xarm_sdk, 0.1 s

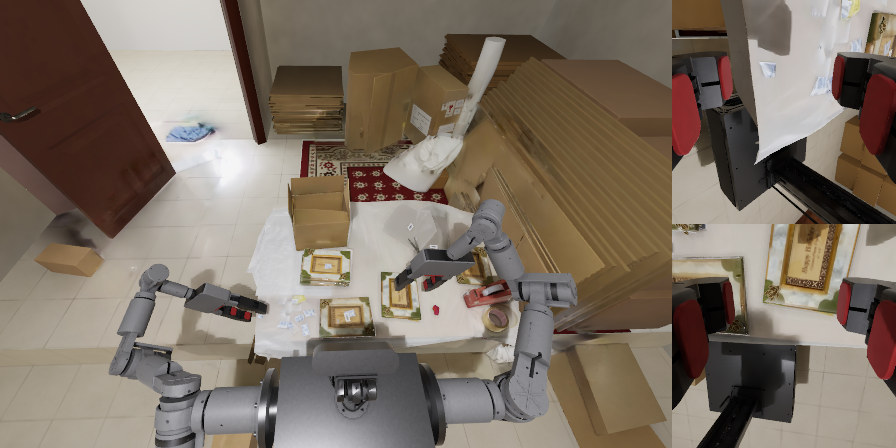R 416 -297 259, 13 16 -98, 2 -99 -15, 106. L 409 379 35, -1 -72 -70, -5 -70 72, 106. Camera -81 49 1256, 64 -4 -77, -4 -100 2
right.set_servo_cartesian([415.6, -297.1, 258.6, -171.0, -7.8, -0.1])
right.set_gripper_position(850)
left.set_servo_cartesian([408.9, 378.7, 35.4, 134.3, -1.7, -2.4])
left.set_gripper_position(849)

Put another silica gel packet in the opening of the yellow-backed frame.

right.set_servo_cartesian([413.8, -295.5, 256.4, -171.2, -7.3, 0.3])
right.set_gripper_position(849)
left.set_servo_cartesian([410.1, 377.3, 26.8, 134.0, -1.8, -2.4])
left.set_gripper_position(850)
